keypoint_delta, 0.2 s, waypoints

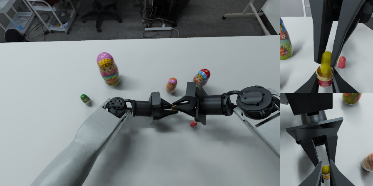R 109 451 168, -76 61 21, 26 -1 97, 11. L 112 495 170, 99 14 0, 0 0 -100, 18. Camera 559, -3 90 44, 100 3 0

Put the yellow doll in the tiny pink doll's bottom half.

R500514502504501508498501487 L500500500500501508500501492
